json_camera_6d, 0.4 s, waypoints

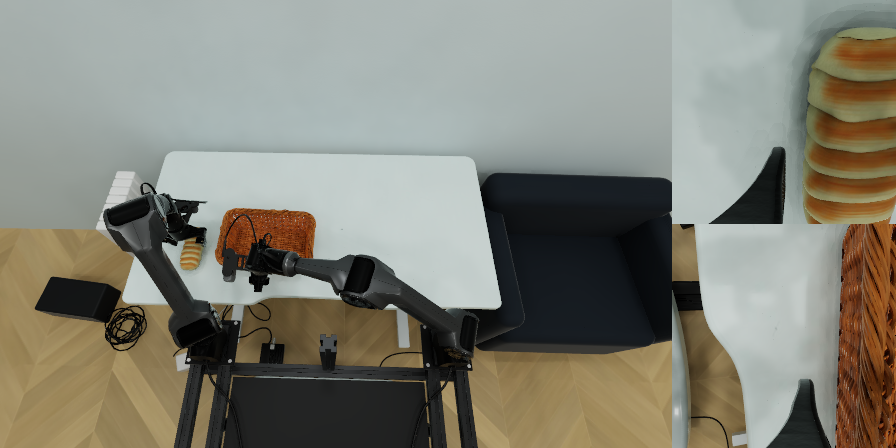R -222 130 1041, -18 21 96, 4 -97 23, 56. L -471 58 1133, -1 47 88, 100 3 -1, 85. Camera 1084, 2 -46 -89
{"right": {"position": [-0.222, 0.130, 1.041], "rotation": [-0.984, -0.082, -0.161, 0.045, -0.973, 0.225], "gripper": 0.056}, "left": {"position": [-0.471, 0.058, 1.133], "rotation": [0.033, -0.884, 0.467, 0.999, 0.034, -0.006], "gripper": 0.085}}

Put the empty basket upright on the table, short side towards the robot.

{"right": {"position": [-0.222, 0.133, 1.068], "rotation": [-0.982, -0.085, -0.170, 0.047, -0.974, 0.220], "gripper": 0.050}, "left": {"position": [-0.468, 0.030, 1.071], "rotation": [0.034, -0.876, 0.482, 0.999, 0.030, -0.015], "gripper": 0.085}}
